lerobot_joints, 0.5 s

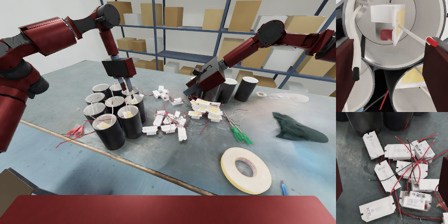R joints 27 66 -10 -83 129 52 -21, 528 -89 295, 19 67 -72, 96 -27 0, 61. L joints -25 85 14 -42 -126 100 -10, 627 216 235, -9 -15 -98, -46 -87 18, 40. Torso joints 515. Base. Head 0 42. Camera 92 1 548, 74 0 -67, 0 -100 1
{"right_j1.pos": 26.6, "right_j2.pos": 66.1, "right_j3.pos": -10.5, "right_j4.pos": -83.2, "right_j5.pos": 128.5, "right_j6.pos": 51.7, "right_j7.pos": -21.4, "right_grip.pos": 66, "left_j1.pos": -25.1, "left_j2.pos": 85.2, "left_j3.pos": 14.2, "left_j4.pos": -41.5, "left_j5.pos": -125.7, "left_j6.pos": 99.8, "left_j7.pos": -10.2, "left_grip.pos": 43, "t1.pos": 514.6, "forward.pos": 0.0, "left.pos": 0.0, "turn_left.pos": 0.0, "pan.pos": 0.0, "tilt.pos": 42.0}

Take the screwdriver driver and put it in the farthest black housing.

{"right_j1.pos": 26.6, "right_j2.pos": 66.1, "right_j3.pos": -10.5, "right_j4.pos": -83.2, "right_j5.pos": 128.5, "right_j6.pos": 51.7, "right_j7.pos": -21.4, "right_grip.pos": 67, "left_j1.pos": -29.9, "left_j2.pos": 86.9, "left_j3.pos": 13.7, "left_j4.pos": -34.8, "left_j5.pos": -127.4, "left_j6.pos": 106.8, "left_j7.pos": -7.8, "left_grip.pos": 43, "t1.pos": 514.6, "forward.pos": 0.0, "left.pos": 0.0, "turn_left.pos": 0.0, "pan.pos": 0.0, "tilt.pos": 41.9}
